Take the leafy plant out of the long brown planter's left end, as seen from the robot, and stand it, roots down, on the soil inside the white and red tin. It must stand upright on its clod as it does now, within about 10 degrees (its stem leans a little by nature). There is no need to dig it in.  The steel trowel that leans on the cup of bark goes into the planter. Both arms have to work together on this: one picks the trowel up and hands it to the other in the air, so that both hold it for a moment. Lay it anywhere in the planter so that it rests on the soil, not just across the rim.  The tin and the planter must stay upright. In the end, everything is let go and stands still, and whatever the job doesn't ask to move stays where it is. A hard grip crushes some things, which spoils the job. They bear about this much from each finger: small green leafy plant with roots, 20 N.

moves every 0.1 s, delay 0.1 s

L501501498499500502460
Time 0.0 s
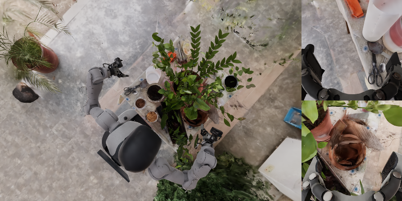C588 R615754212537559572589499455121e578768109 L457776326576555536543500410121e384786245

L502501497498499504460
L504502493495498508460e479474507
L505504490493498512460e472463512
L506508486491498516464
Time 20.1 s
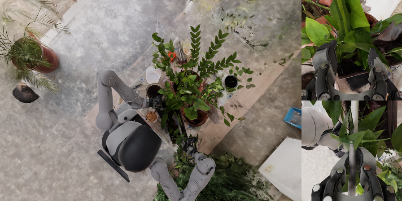C588 R571786173456581537589544510012e561742083 L539789251596526494498487401055e437718294

L496513491505501498500
Re500491500 L497510492504502498500
Re499489499 L497509495503501499500
L498507496503500499500
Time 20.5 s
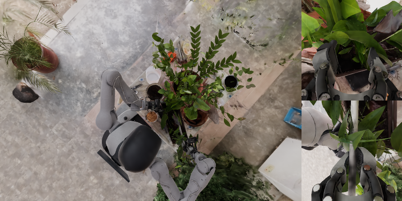C588 R571785174455581537589544510012e561741083 L538793248597524494496493400055e441722295

L499504498
L499503498501501499500
L500503498502501499500
L500505498
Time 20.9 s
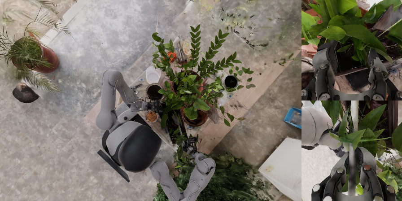C588 R571786173455581537589545510012e560740083 L537795246597523495495496400055e444724295

Re499489500 L500505498502500499500
Re499488500 L500504499e511501498
R500501498 L500502498e509498498
hold
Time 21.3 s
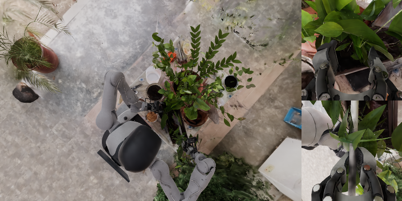C588 R571786173455581537589545509012e560737083 L537797245597523495495498400055e446725295

hold
hold
hold
hold
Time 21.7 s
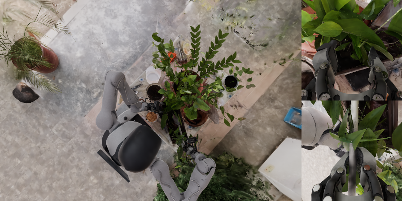C588 R571786173455581537589545510012e560737083 L537797245597523495495498400055e447725294

hold
hold
hold
L501501501500499501476
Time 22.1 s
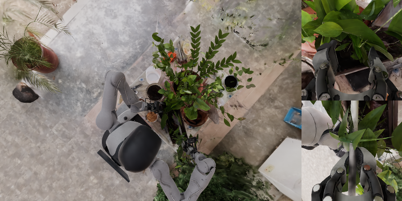C588 R571786173455581537589545510012e560737083 L537797245597523495495498400055e447724294

L502502502499499503476
L505504504496497507485
L507504505494494510500
L509503506493493512500
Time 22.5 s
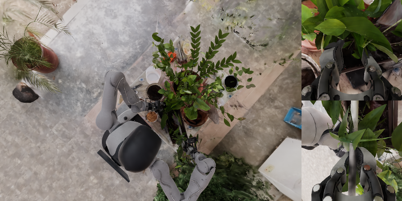C588 R571786173455581537589545510012e560737083 L538799247595530498500494400032e447723294

L511503507492493513500
L512503508492493513500
L512503508493492512500
L512503507493492513500
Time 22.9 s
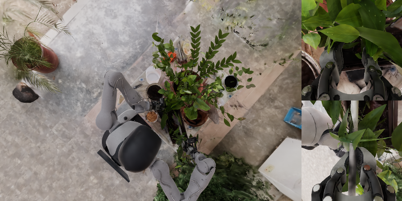C588 R571786173455581537589545510012e560737083 L542802250587549504513484402032e447719293

L512504507492493513500
L513502508492493513500
L513504509492492513500
L517506509493492512500
